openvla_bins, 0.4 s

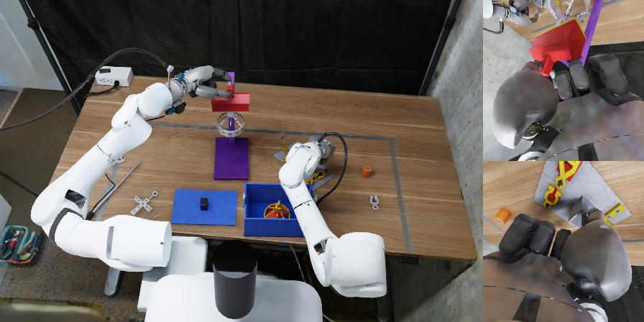R 239 -12 1532, -21 33 92, -80 48 -35, 56, tips 5 -128 241, 9 -199 245, 17 -136 140, 37 -141 133, 51 -143 120. L -33 -210 1270, 76 35 54, -4 -81 58, 17, tips -34 149 235, -33 174 236, -8 145 143, 13 145 141, 30 153 122. Camera 1292, 1 -59 -81

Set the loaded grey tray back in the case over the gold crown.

124 134 143 127 127 128 45 131 121 127 131 137 127 128 128 128 128 128 128 128 128 128 123 126 124 128 129 128 93 125 123 130 126 134 130 128 128 128 128 128 128 128 128 128
